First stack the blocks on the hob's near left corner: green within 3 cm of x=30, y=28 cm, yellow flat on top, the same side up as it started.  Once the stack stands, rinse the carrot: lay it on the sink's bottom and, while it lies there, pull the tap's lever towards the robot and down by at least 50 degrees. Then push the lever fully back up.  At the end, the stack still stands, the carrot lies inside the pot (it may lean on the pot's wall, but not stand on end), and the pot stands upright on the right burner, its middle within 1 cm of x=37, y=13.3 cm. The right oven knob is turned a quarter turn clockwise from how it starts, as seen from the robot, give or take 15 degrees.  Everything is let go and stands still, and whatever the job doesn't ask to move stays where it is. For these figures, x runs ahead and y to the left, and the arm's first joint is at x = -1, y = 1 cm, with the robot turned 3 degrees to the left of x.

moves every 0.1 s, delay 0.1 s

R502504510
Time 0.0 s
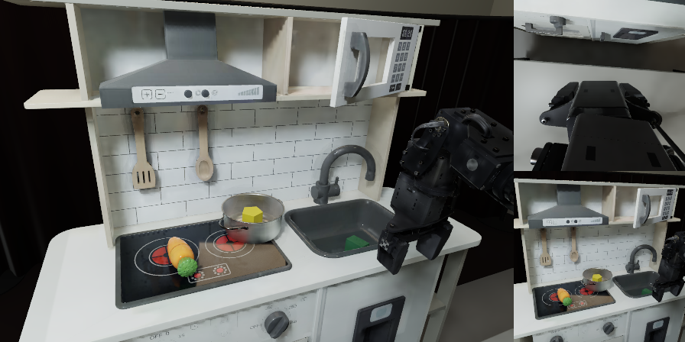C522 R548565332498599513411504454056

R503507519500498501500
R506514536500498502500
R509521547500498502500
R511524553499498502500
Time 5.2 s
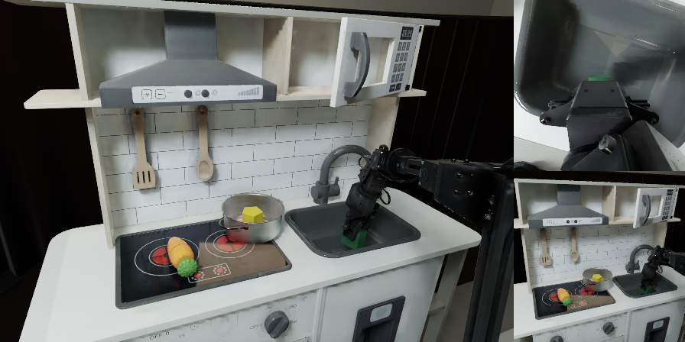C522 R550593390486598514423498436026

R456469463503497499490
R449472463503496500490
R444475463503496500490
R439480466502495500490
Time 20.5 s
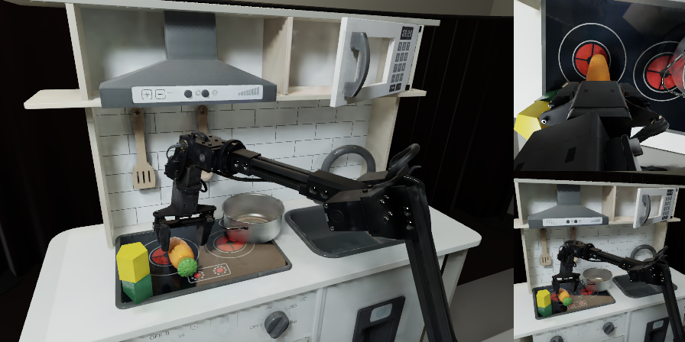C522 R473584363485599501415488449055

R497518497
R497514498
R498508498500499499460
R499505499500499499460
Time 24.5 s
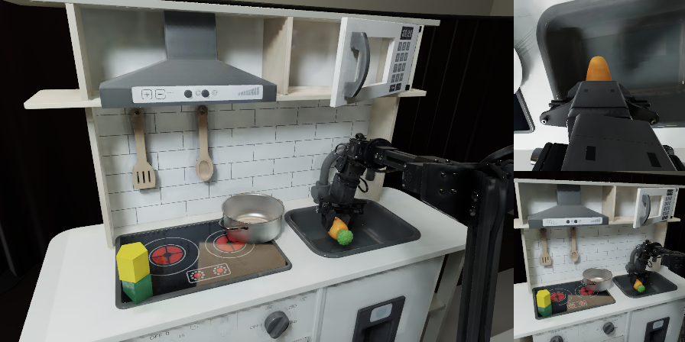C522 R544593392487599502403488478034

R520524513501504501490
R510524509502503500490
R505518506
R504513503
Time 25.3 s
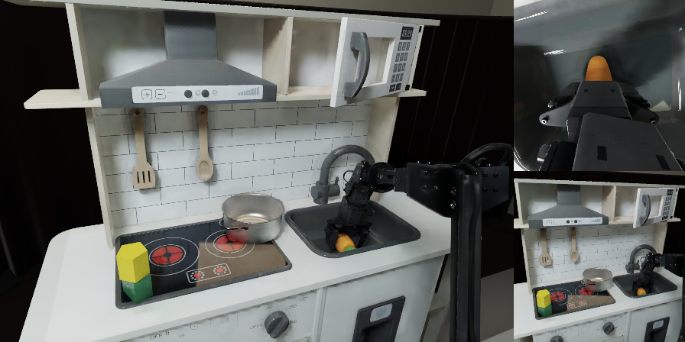C522 R549607398487599504403488481052

R504494502
R504495502
R504495502
R503496501
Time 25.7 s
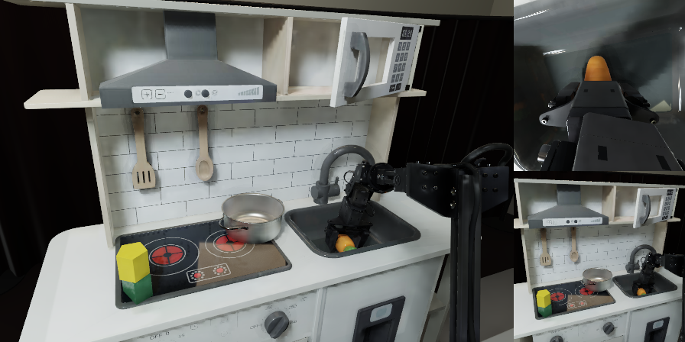C522 R550607398486599504403487481053

R501497501
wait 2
R501488498
R502477496
R499472492500503500500
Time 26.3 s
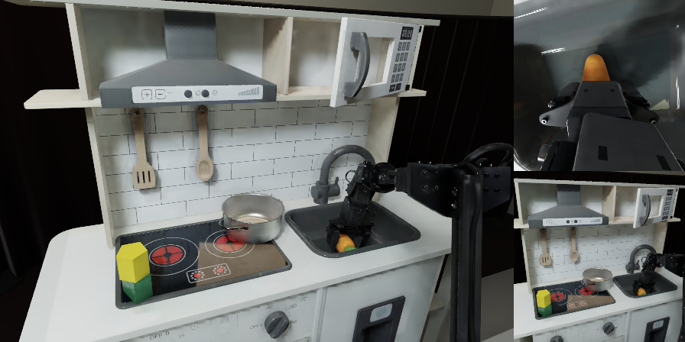C522 R550606397486599503403487481053

R496471491502506499500
R488473483502509498496
R479477474502512499500
R471479469502514499491
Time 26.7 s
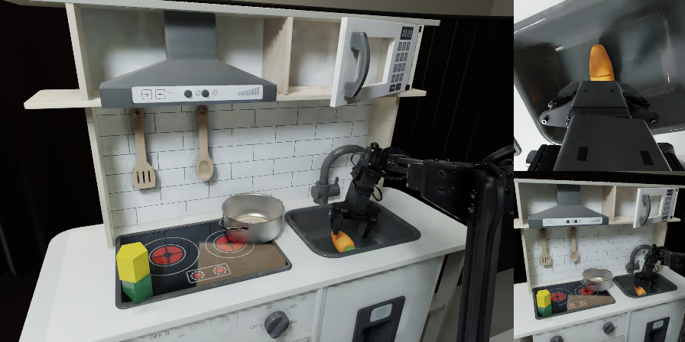C522 R549595393486599507401486495051

R468479468502515498493
R465476467504517498489
R462474465504520497492
R460472471504518498491
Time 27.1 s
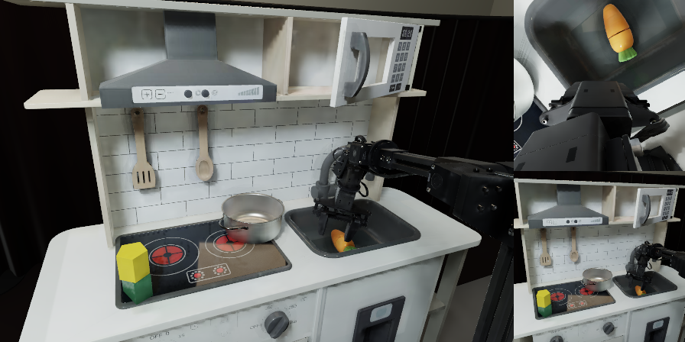C522 R538587380492599511404489526040

R459472475503516498494
R460477490502514498500
R459480506502511498500
R465487514501509498500
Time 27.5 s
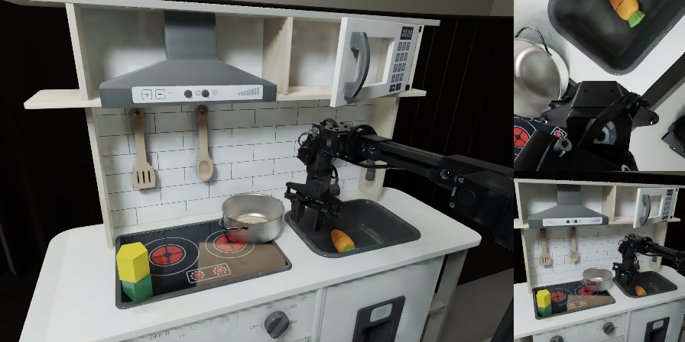C522 R524576374497599517415489552033

R469495517500507498500
R481505512499504498500
R490513506
R496509502
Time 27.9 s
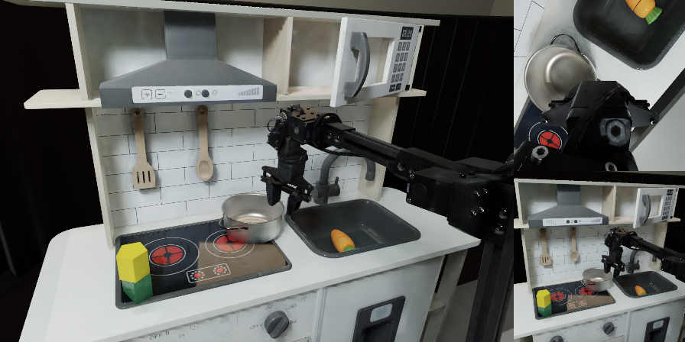C522 R515575380500599517420490559033

R497503500
R497501500
R498501500
R498501500
R497501500
R498501500
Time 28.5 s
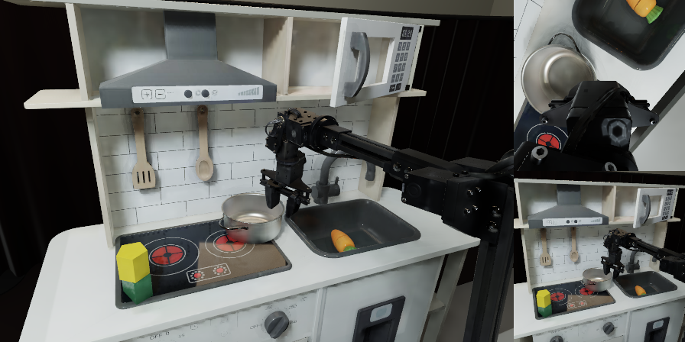C522 R515576380501599516420491559033

hold
hold
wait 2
R499509501
R498519503
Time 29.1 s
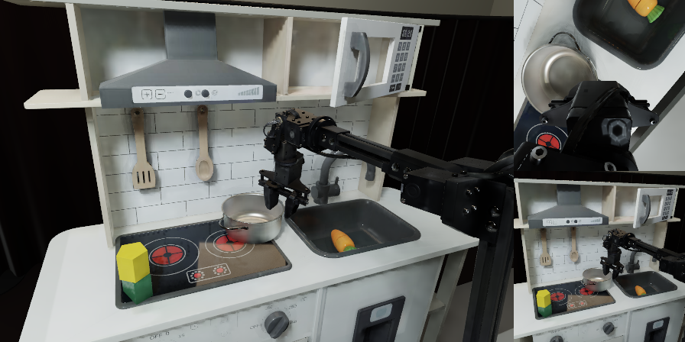C522 R514576380500598518420490559033

R499521502
R500519500
R501511500499501499467
R501505499499501499467
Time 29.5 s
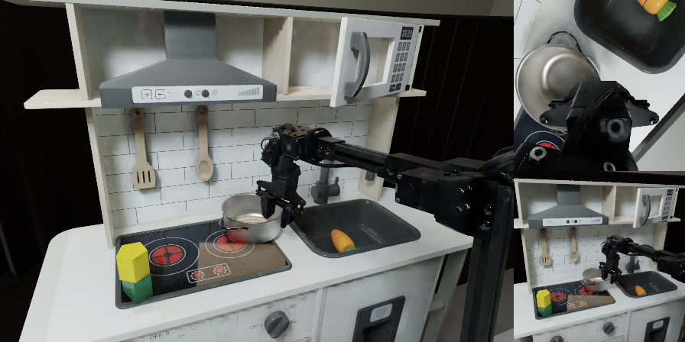C522 R513582382500598518420489559026

R500502499500500500481
R500502499499500500495
R501501499499500500495
R501502499499500499495
R500502499
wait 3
R500491499
R500482499
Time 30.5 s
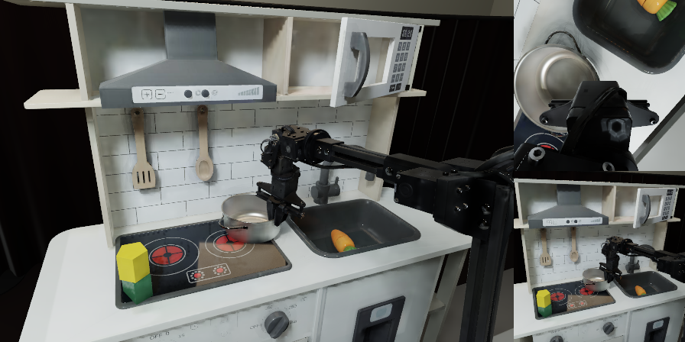C522 R513582382501598518421489560006

R495483492
R487484489
R480488481
R475491475502499502495
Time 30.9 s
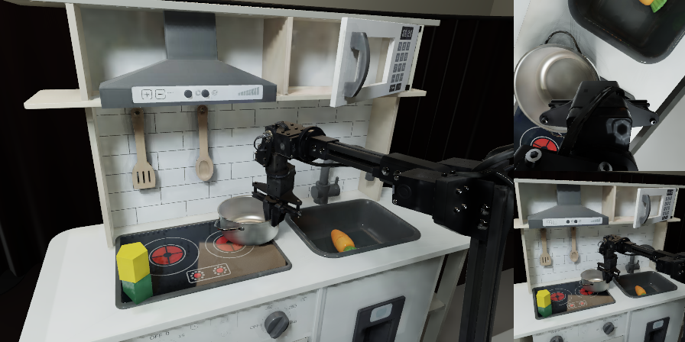C522 R510581378504599514421494561006

R479497478502498502495
R485502484502498501495
R494507493
R497506499502499502495
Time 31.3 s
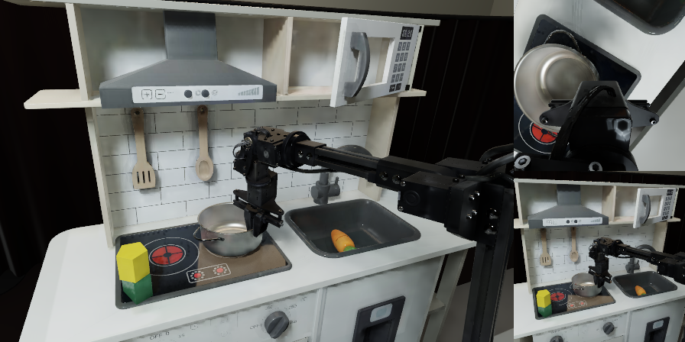C522 R503582371503599515421493561006

R500504500501499501521
R500500500501500500521
R500498500501500501515
R500497500
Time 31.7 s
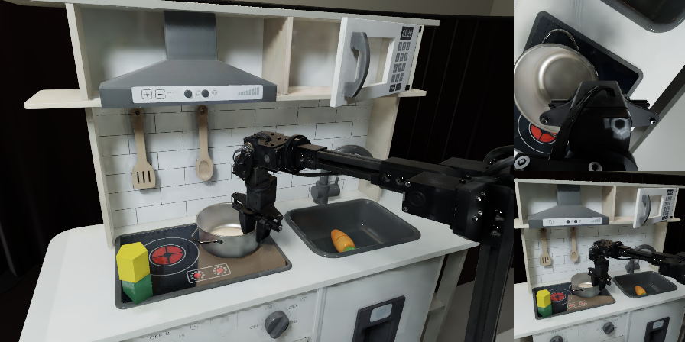C522 R503583370502599516420492560024

R499497501
R499497501
R500497501
R500498501
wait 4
R500489500
R500477500
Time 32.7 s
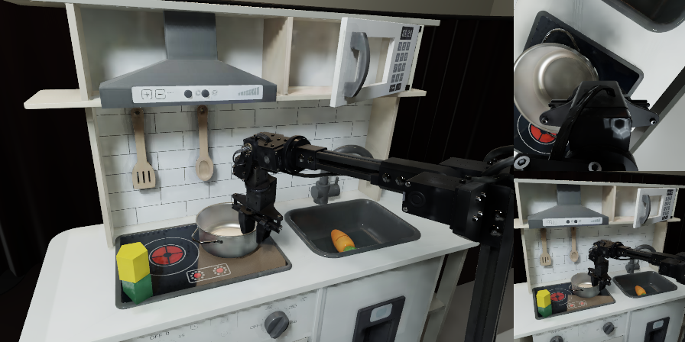C522 R503583370502599516420491560025

R506476505503498499500
R511480511506495498500
R527487524512490496500
R539492535518486496500
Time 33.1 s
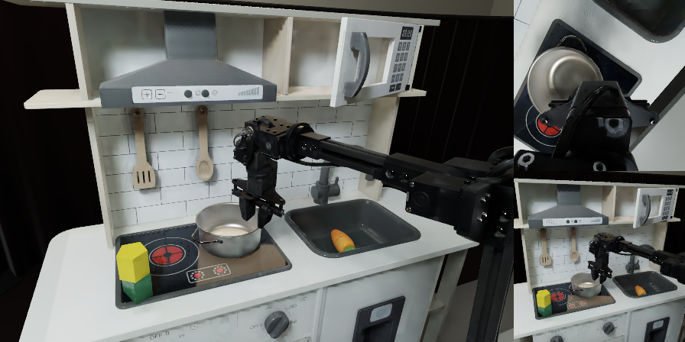C522 R504576373501597523415489552025

R546496539521486496500
R547500535521485495500
R545501532522485495500
R545502531522486495500
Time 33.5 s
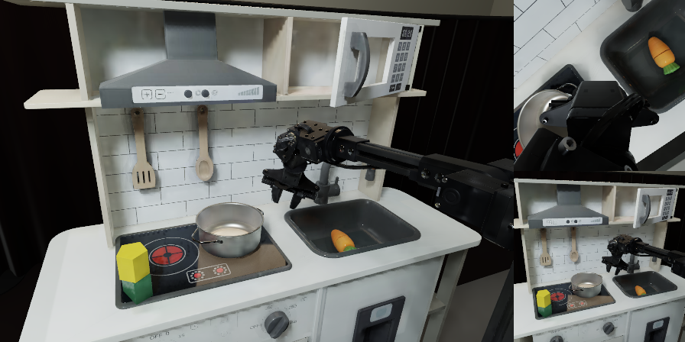C522 R518574389495585552404481522025

R544503529521486495500
R544504528520487495500
R539504524516490496500
R535504520512494498500
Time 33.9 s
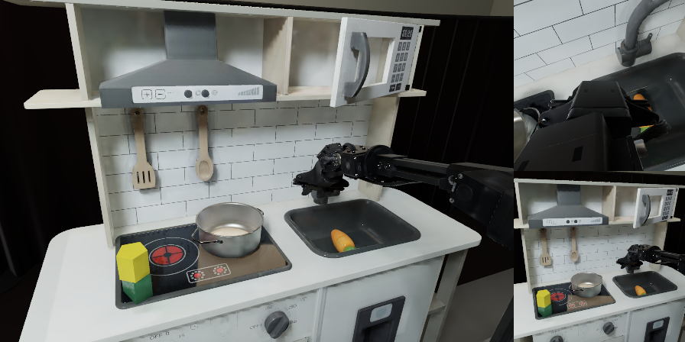C522 R532574401483565574401488489025

R528505516509495499500
R525507514507496499500
R524508514506496498500
R524508514505497499500
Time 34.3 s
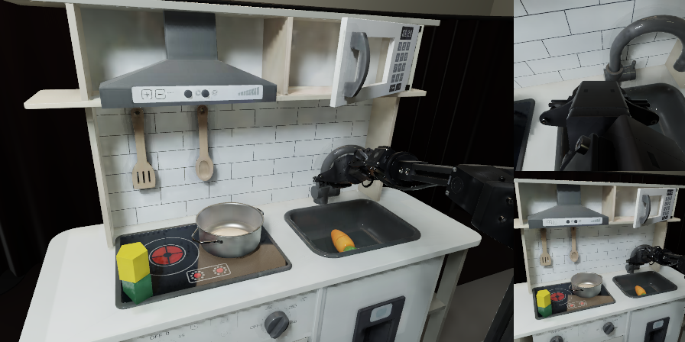C522 R540573407475552582404494474025

R526507517506496499500
R527506520508494499500
R524506521506495500500
R520506523505496500500
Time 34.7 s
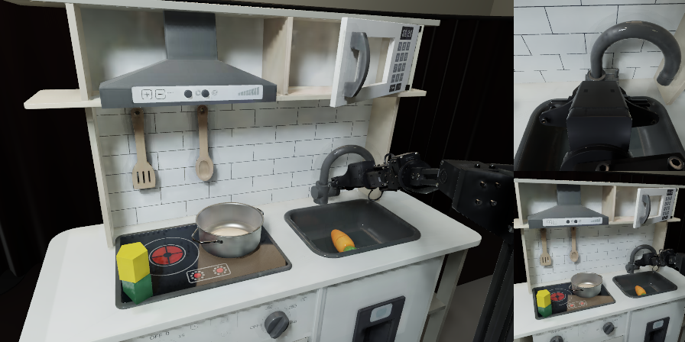C522 R548576414469544584406500466025

R509504521503497500500
R501505517
R498503509
R498502503
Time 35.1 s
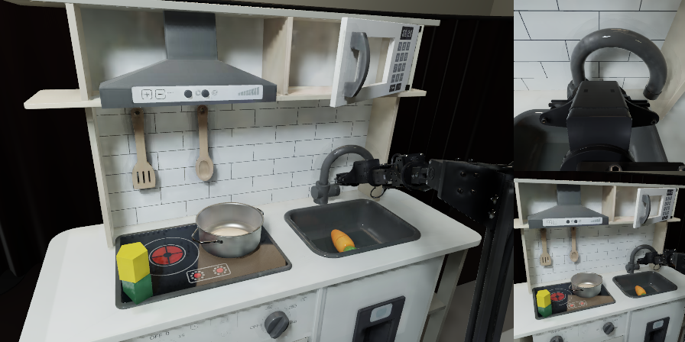C522 R552576421467540585407501464025

hold
hold
hold
hold
hold
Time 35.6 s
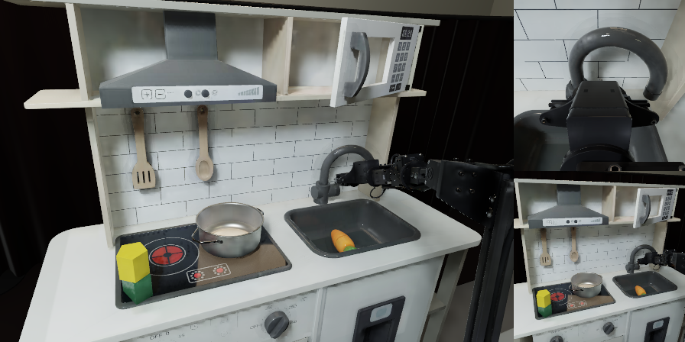C522 R552577422467541585407501464025

hold
R498501506
R495502512
R494505515
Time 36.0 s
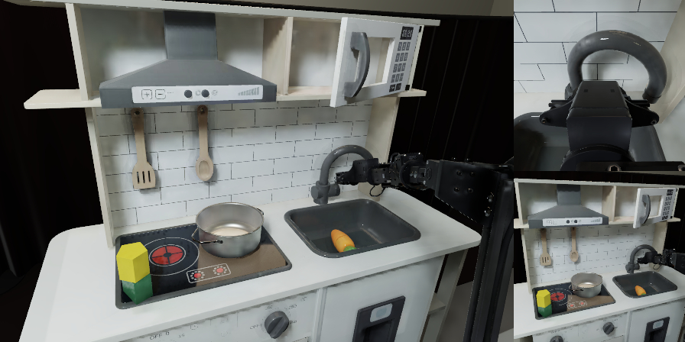C522 R552576423467540586407501464025

R493507516
R491506514
R493506512
R496504507500501499495
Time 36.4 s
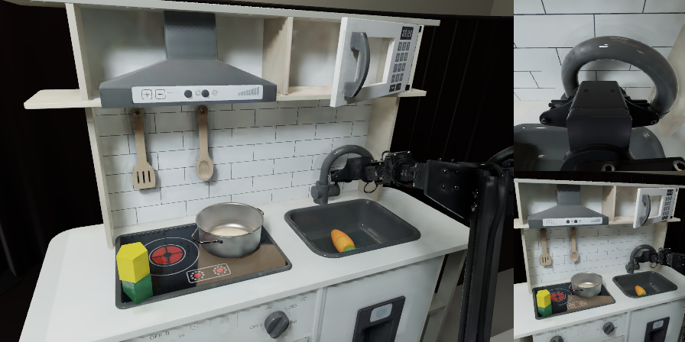C522 R550578429466540585407500463025

R498502502500501499495
R499500501500500500495
R500500501500501500495
R499500500500501499495
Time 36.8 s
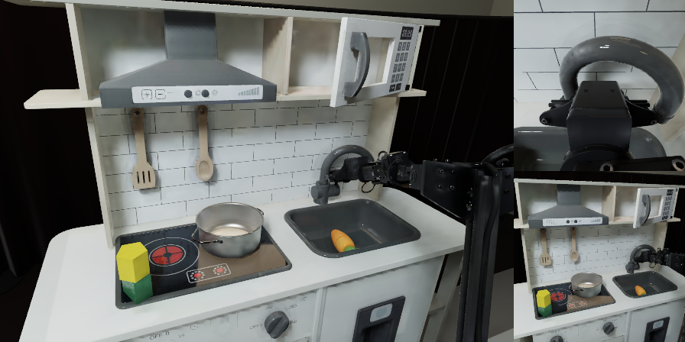C522 R549578430466541585407500463020

R499500500500500499495
R500500500500500500495
R500500500500500500495
R500500500500500500495
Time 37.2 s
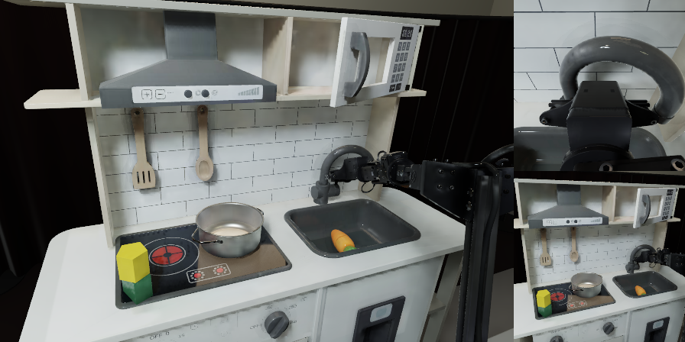C522 R549578430467541585407500463014

R500500500500500500495
R500500500500500500495
R500500500500500500495
R500500500500500500495
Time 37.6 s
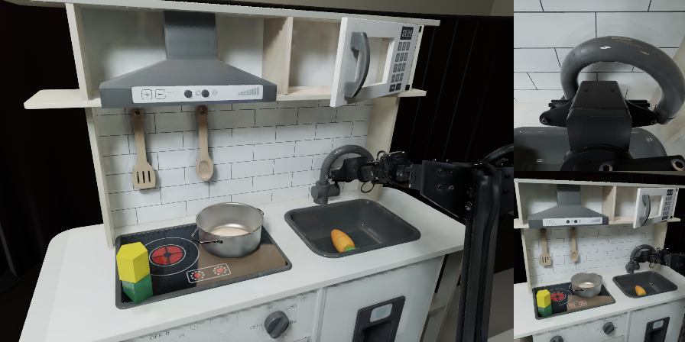C522 R549578430466541585407500463007

R500500500500500500495
R500500500500500500495
R500500500500500500508
hold
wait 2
